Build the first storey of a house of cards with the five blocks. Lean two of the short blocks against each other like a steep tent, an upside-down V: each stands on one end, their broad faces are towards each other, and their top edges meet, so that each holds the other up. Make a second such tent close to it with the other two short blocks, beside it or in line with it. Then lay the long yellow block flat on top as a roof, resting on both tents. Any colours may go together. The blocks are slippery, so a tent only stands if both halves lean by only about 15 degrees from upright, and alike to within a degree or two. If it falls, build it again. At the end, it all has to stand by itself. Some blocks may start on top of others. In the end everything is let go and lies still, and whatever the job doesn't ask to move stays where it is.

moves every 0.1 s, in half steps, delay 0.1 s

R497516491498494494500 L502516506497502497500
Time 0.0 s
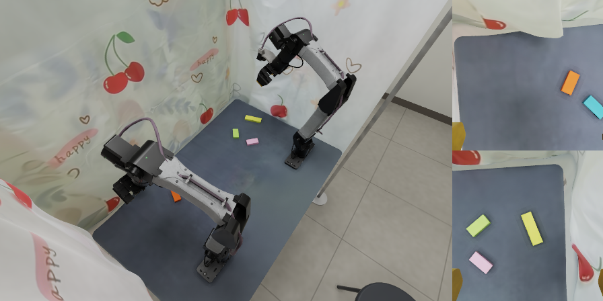C552 R544655474462587532564499577094 L430655337464588530564501577094

R494532481495488491500 L506532513493506492500
R489570461490474478494 L511568526485512482494
R483594443488462470494 L513596540480516477494
R481612432490452463491 L516620547472520474491
R481616432492448463494 L518626549469522470494
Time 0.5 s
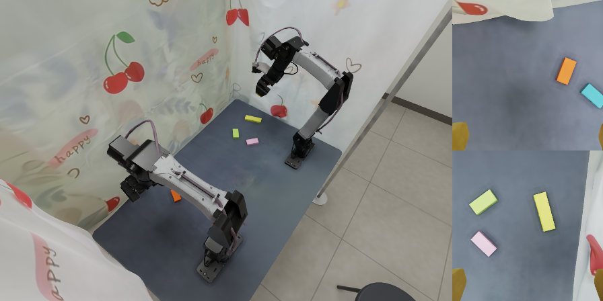C552 R542668466471594518552500585087 L433667342476594524570500571088

R481618432493446460492 L520626546466522474492
R481622432494444458494 L518626547466522475495
R482626434494442456492 L520626546465524476492
R484626434495442455495 L517628545463524477494
R483620438498444456493 L517624545464524481492
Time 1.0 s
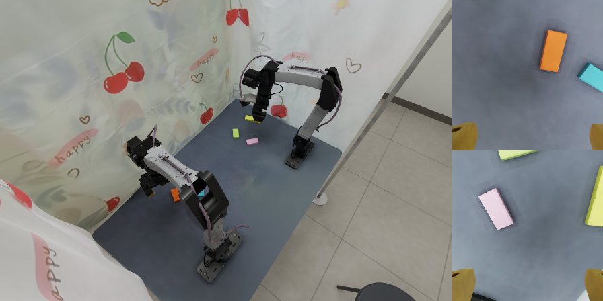C552 R538694450495600503516498599074 L438694354499600503582499557075

R483618438499444458495 L518620542465524482495
R489590455501456466495 L515590531473520488500
R495566468502466474500 L506564523480516492500
R496530489502480489500 L495528516491510499500
R497512497503488495500 L487506513499506503500
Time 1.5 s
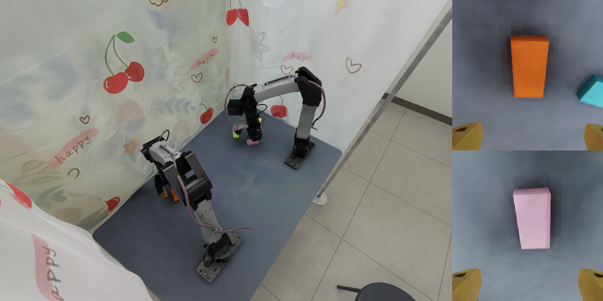C552 R535714439519598502486501599067 L443716360512597480589498546069

R501504502502492499500 L485494513502504506500
R499504503502494499500 L485492513504504505500
R500502500502494499500 L487494513504502505500
L489494510
L491496510
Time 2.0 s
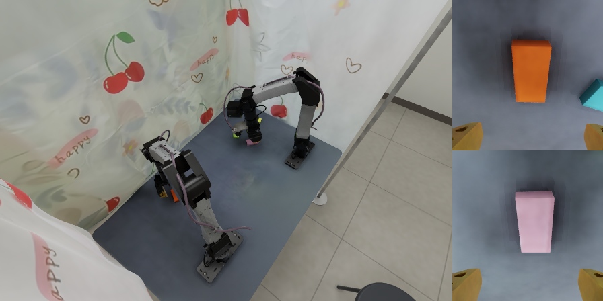C552 R535715439520598503483501599067 L443717361511597480589499545069

L494498506
L495500504
hold
hold
hold
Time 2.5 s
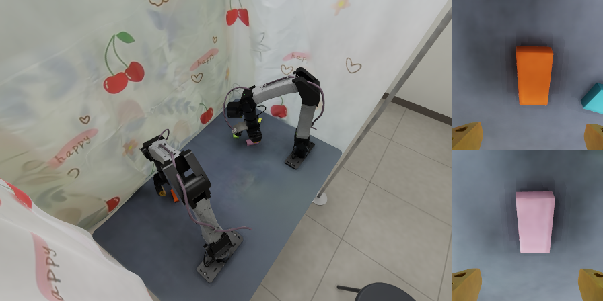C552 R535715439520598504481500598067 L442716362510598481590500544069

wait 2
R499514503 L502514499
R497530503 L501530502500502500500
R499542504 L505544496
R504542505499498496500 L514552485494502494500
R504536505 L518550479491502492500
R504526505 L517540482494502494500
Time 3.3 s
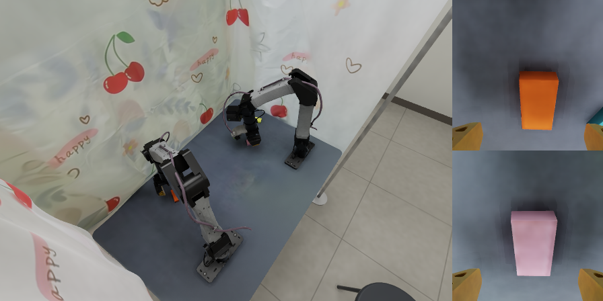C552 R534722440519598504480500598067 L440721364508598483590501544069

R504522505 L516532484494502496494
R504520505 L516528484494502496494
R503520503 L515530482494500494500
R503516503 L515528482494500494500
R503516503499502498494 L515528482494500494500
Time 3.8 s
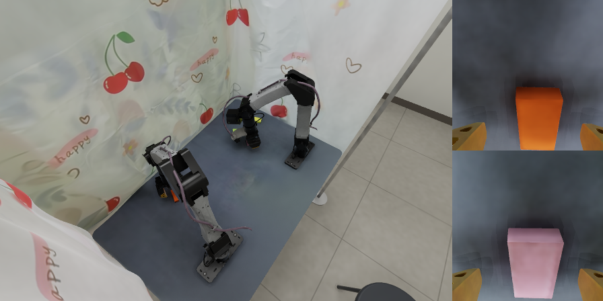C552 R534727440519598504479500598067 L440726364507598483590501543064

R501516504499502498494 L515528482494500496500
R503512503 L517524482494500496500
R503508503 L517518482494500494500
R503504503 L515512482494500494500
R503504503 L515512482494500496500
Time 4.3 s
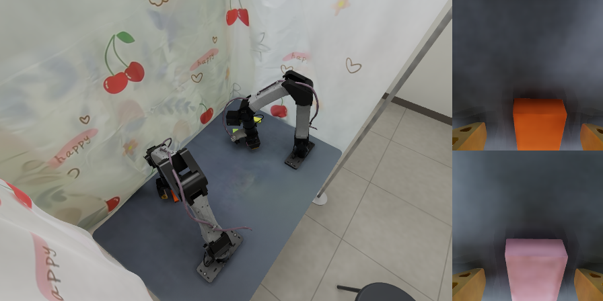C552 R534729440520598504479500598061 L440729364508598483590500543064

R503504503 L514510485494500496500
R503504503 L514510485494500496500
R503504503 L511508488
R503504503 L509506490
R503504503 L506502494
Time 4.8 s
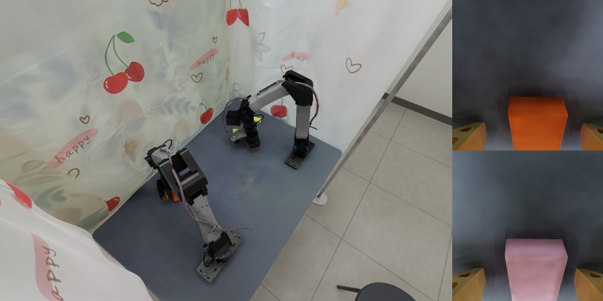C552 R534729440520598504479500598061 L441730363509598481590500543064

R503502503 L505502496
R503502503 L505502496
R503502503 L503502497
R503502503500502500494 L503502497499500498494
R503502503500502500494 L505502496499500498494
R504502501499500498489 L503502495499500498489
R504502499499500498489 L503502495499500498489
R504502499499500498489 L501502497500500500489
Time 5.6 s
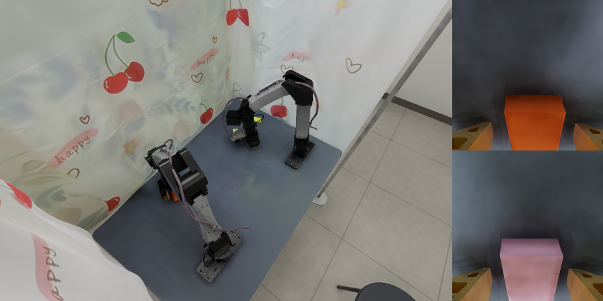C552 R534729440520598505479500598049 L441730362509598481590500543052

R502502499499500498489 L501502497500500500489
R502502499499500498489 L501502497500500500489
R501502497498500501489 L500502500500500500489
R501502497498500501489 L500502500500500500489
R501502497498500501489 L500502500500500500489
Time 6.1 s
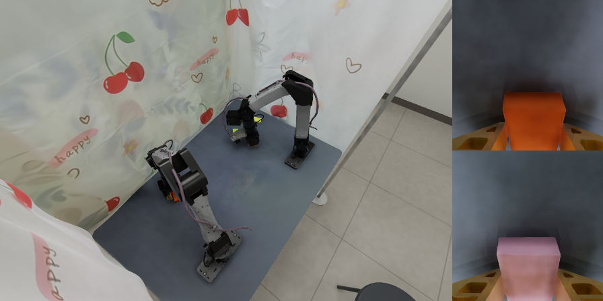C552 R534729440520598505479500598030 L442730362509598480591500543032

R501502497500500500494 L498502501500500500489
R502502499500500500494 L498502501500498500494
R502502499500502500494 L498502501500498500494
R501500497498502501504 L498498501500500500494
R501498497 L498496501500500500504
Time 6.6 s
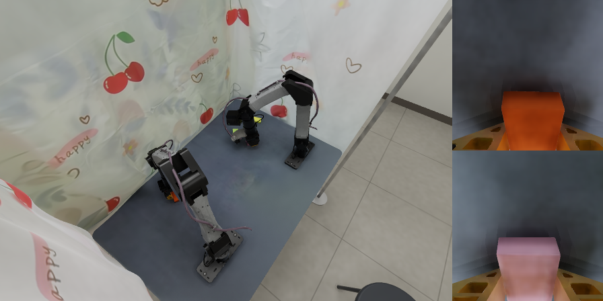C552 R534729440520598505479500598030 L442730362509598480591500542029

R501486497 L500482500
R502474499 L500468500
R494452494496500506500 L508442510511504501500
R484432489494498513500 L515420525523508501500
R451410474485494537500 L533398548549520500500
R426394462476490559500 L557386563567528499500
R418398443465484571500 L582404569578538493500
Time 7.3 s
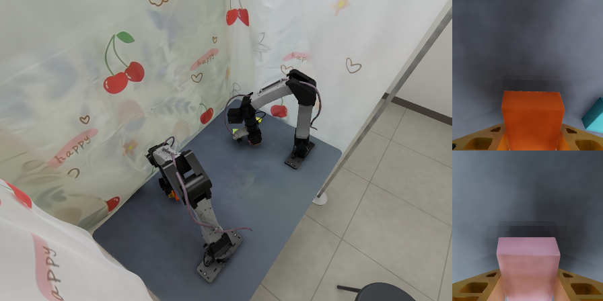C552 R536723438519598500478504597027 L446722362510599487593496538029

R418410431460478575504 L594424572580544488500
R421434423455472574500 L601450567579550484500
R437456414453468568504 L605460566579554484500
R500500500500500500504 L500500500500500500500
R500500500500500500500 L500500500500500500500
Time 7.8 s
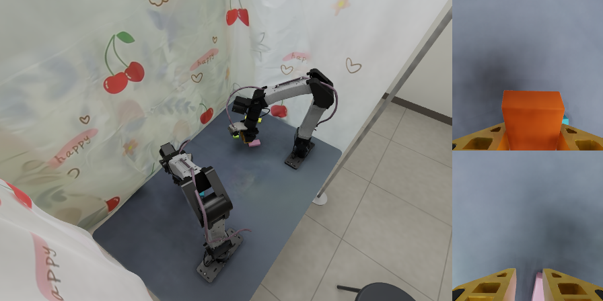C552 R522714428479596480463511592016 L461715374516595527598482508029

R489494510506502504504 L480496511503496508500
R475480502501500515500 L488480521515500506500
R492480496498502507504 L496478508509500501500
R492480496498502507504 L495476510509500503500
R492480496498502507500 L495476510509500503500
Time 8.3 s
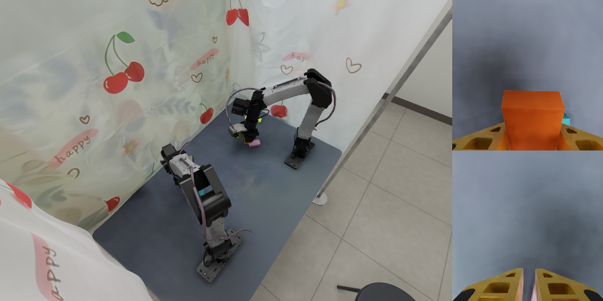C552 R522716429482597482464511593006 L461717373515596524598482509029

R492480496498500507504 L495476510509500503500
R492480496498500507500 L495476510509500503500
R492480496498500507504 L497480509509500501500
R493484498498500507500 L496486508506500500500
R493488498 L497492505
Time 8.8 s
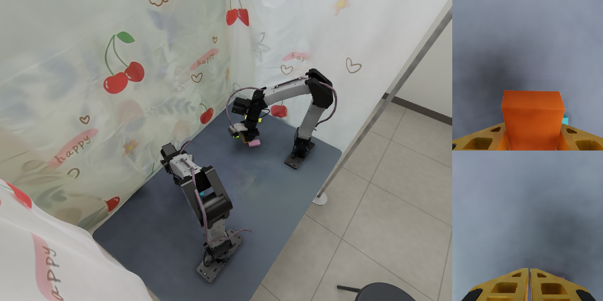C552 R522715429480596481463510592000 L461716374514595526598483508029

R496494499 L497494505
R496496501 L497494505
R496496501 L497494505
R496496501 L497494503
R496496501 L497494503
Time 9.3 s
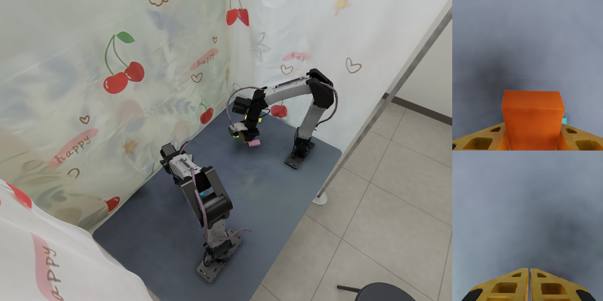C552 R522715429479596480463511592000 L461715374515595527598483508029

R504496507507498496514 L497494503
R512496511511496490509 L497496503
R529500524522492478528
R545504533533486466522
R555508543543480458536
R556514547545474453525
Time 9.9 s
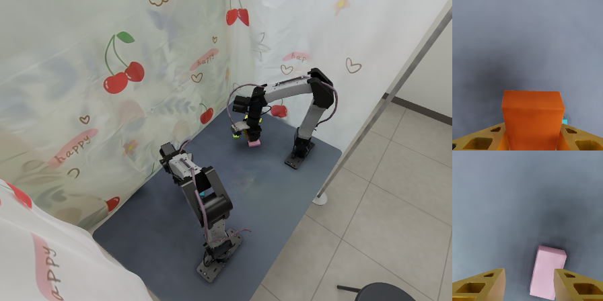C552 R528712431492599487463509593039 L460714374514595528598483508029

R546514542540476461521
R531514536534480470509
R515510525523484482500
R506510517517488488500
R504508511512490492500
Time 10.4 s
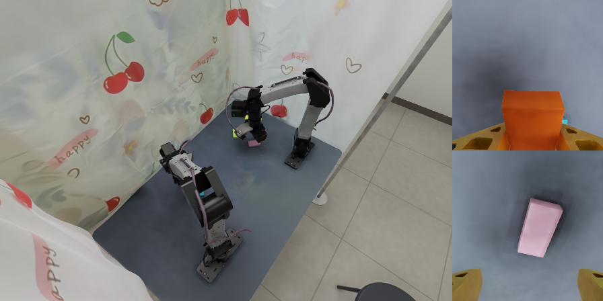C552 R535713436511599504456501590066 L460714374514595528598483508029

R503508508508492493500
R502510506506492494500
R501510504506492494500
R503508501504494494500
R501506502503496495500
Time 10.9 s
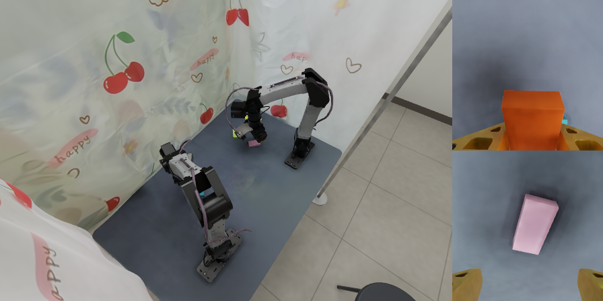C552 R536713437513599508454499589066 L460714374514595528598483508029

hold
hold
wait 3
R502508499500508500500
R503518501499516498500
R503536503499530496500
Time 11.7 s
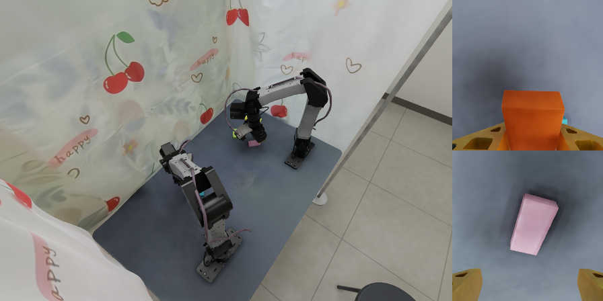C552 R536714438515598509453499588066 L460714374514595528598483508029

R508550504499542496500
R511542501499538496500
R522542501497536492500
R521542499496534493500
R521546499496534493500
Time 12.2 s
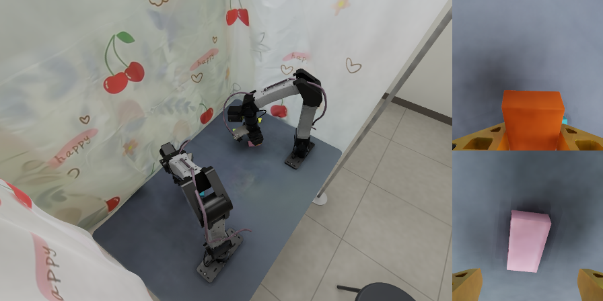C552 R534719438517598509467497594066 L460714374514595528598483508029

R522534497494526496500
R522530497494520496500
R521528495494514496500
R520532496494512496500
R521532495496512495500
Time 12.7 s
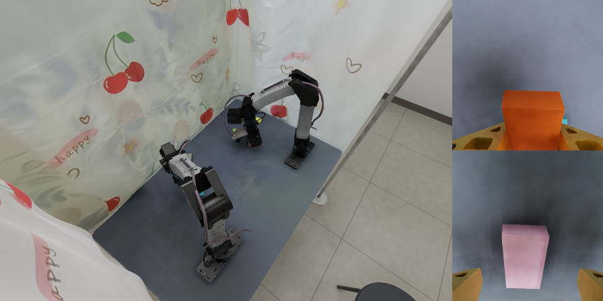C552 R534724439517598507475498597066 L460714374514595528598483508029

R521532495496512495494
R522530497496510495494
R522526497496510495500
R524520496496510495500
R522516497496510495500
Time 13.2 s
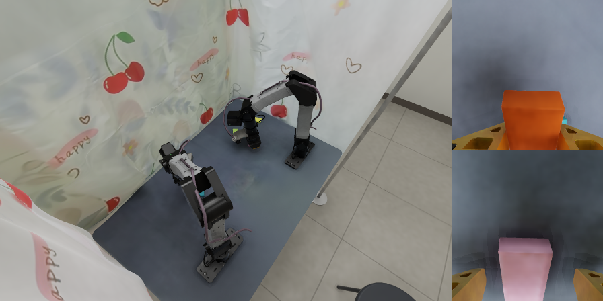C552 R534727439518598507476498597060 L460714374514595528598483508029

R522516497496508495500
R520514496494508496500
R520514496494508496500
R516512497497508497500
R509508497497506499500
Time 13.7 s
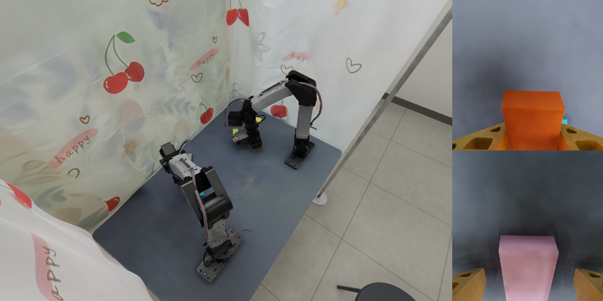C552 R536728438519598505477499597060 L460714374514595528598483508029

R506504498
hold
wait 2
R500500500500500500494
R500500500500500500494
R500500500500500500489
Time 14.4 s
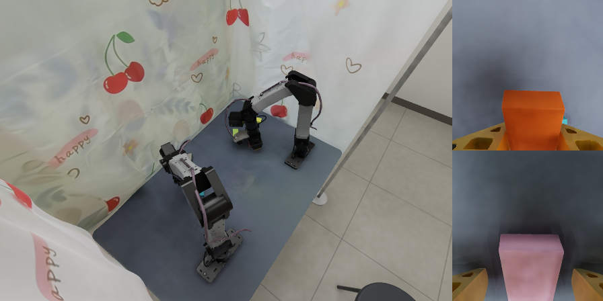C552 R537729438520598505479500598056 L460714374514595528598483508029

R500500500500500500489
R500500500500500500489
R500500500500500500489
R500500500500500500489
R500500500500500500489
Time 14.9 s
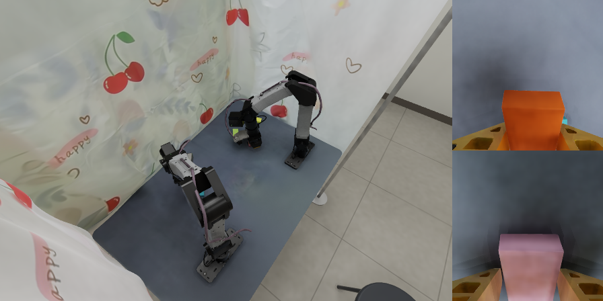C552 R537729438520598504480500598035 L460714374514595528598483508029

R500500500500500500489
R500500500500500500489
R500500500500500500494
R500500500500500500494
R500498500500500500494 L505496503504502501500
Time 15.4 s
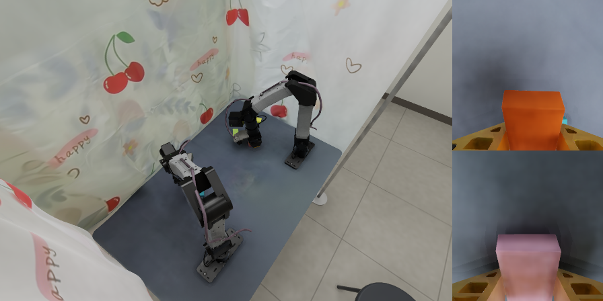C552 R537729438520598504480500598030 L460714374514595528598483508029

R502494499500500500504 L510492505508504499500
R500480500 L523480513518512498500
R498466501 L536468519527518499500
R487440492495498510500 L554460524539528497500
R464418487490496527500 L570460527545536495500
R435402469479490549500 L581472528548542492500
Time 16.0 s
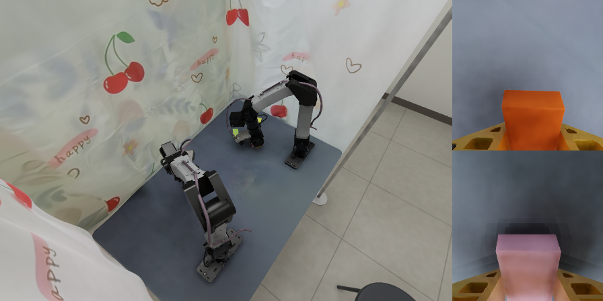C552 R540726437523597502480503598030 L462710379515590541599484499029

R421398455467484564500 L587480528548546492500
R418416439459474573500 L589490525548546492500
R413432430456468576500 L591492524548548492500
R424454420455460574500 L589500521546548491500
R442474414453456568500 L590508518546548491500
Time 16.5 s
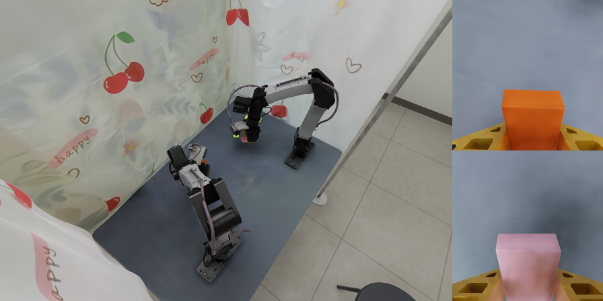C552 R524712429481597483469511594030 L474707387529573563594490469029

R448484414455452568500 L588520517544548492500
R448484414456452570500 L587536513537546490500
R452494413458448571500 L580548507524540490500
R455506412462446568500 L574548500516534490500
R468524418467450553500 L561540500509524490500
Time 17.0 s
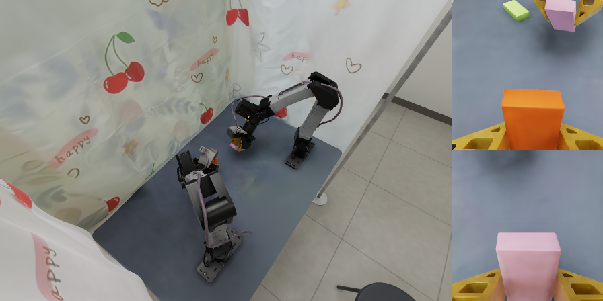C552 R508713416445569453440507580030 L485710396545552572583504445029

R480534420473456539500 L552536499504518492500
R487526430482468521500 L544534498497512492500
R492522439488478508500 L539530495495508491500
R494512456493486504500 L532524494496504493500
R495508468494492502500 L528518490494502494500
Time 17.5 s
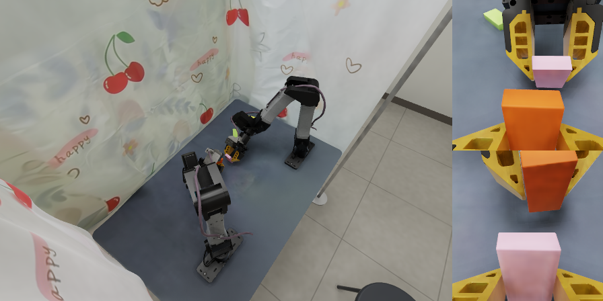C552 R502721406443550435425500566030 L491714399552547571578507438029

R499504477496496499500 L525518487494502494500
R502500482 L520518485494502494500
R504498486 L518518483492502494500
R502498487 L518516483492502494500
R502496487 L518516483494502496500
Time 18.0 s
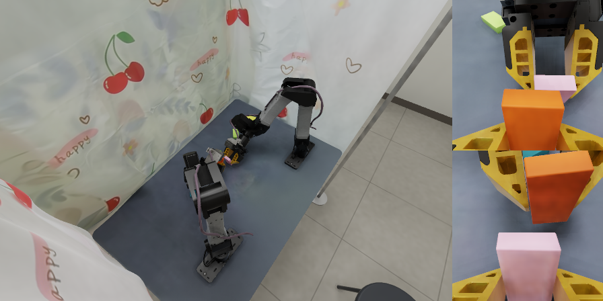C552 R501722404443549434425502566030 L492715400553547571578506438029

R500496487 L515514487494502496500
R501496491 L509508490
R501496496 L505502496
R499496496 L504500499
R499496496
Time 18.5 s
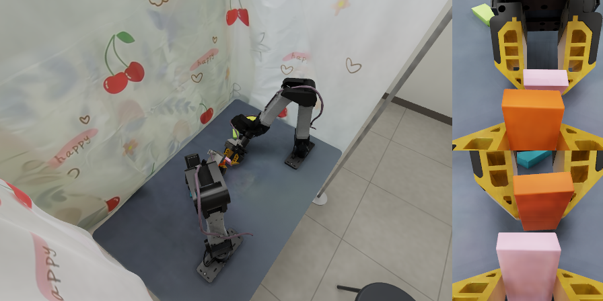C552 R501722403444549433424502565030 L494717398554548569578503437029

hold
hold
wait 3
R496500501 L500502500
R494500502 L502508499
R494500500 L504514499
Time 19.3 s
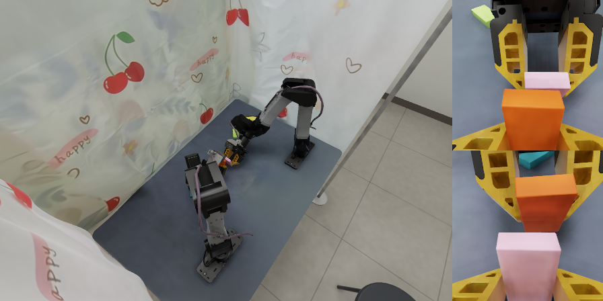C552 R502722402444548432424502565030 L494716398554547570578503437029

R492502501 L505520496496500499500
R490502501 L505522496493500498500
R489504499 L503520497
R487502500 L503520497
R487500500 L503518497
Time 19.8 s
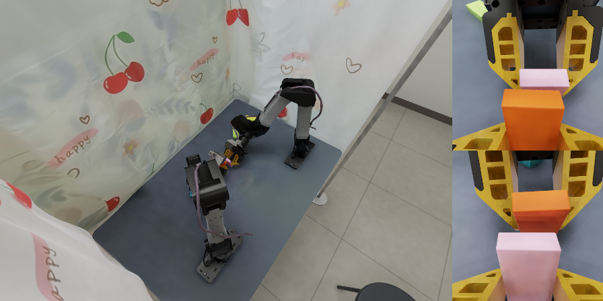C552 R501722402445548432424503564030 L495719398555548569577502437029

R488500502 L503518497
R488498502 L502516499
R488498502 L500512500
R488496502 L497510499
R488496502 L497508497
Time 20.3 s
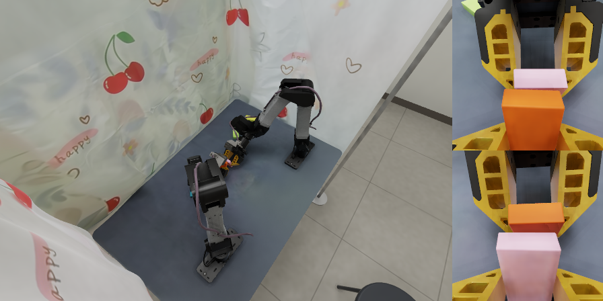C552 R501723402445548432424503564030 L496721398556547568577502436029

R491496503 L497506499
R492498503 L497506499
R496500501 L496504499
L496504499
L498504501
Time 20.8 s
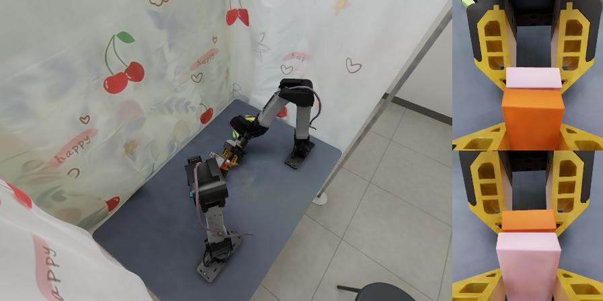C552 R500723402444548432423502564030 L496721398555548568577501437029

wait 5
L500500500
L499502498498500501500
R501502502
hold
hold
hold
